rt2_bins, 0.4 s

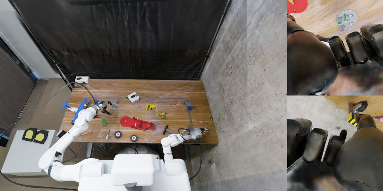R 349 -552 99, 19 -60 -78, 8 80 -60, 31, tips -28 -141 239, -27 -182 241, -7 -144 142, 13 -146 138, 32 -150 128. L 521 235 189, -5 -33 -94, 99 14 -10, 95, tips -45 118 232, -49 229 232, -12 152 144, 5 158 133, 24 162 123. Camera -106 -29 1373, 55 -2 -83, -2 -100 2

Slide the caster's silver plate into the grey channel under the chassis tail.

0 143 113 118 127 128 129 166 128 128 128 128 128 128 128 128 128 128 128 128 128 128 128 128 128 128 128 128 128 0 128 128 128 128 128 128 128 128 128 128 128 128 128 128 128
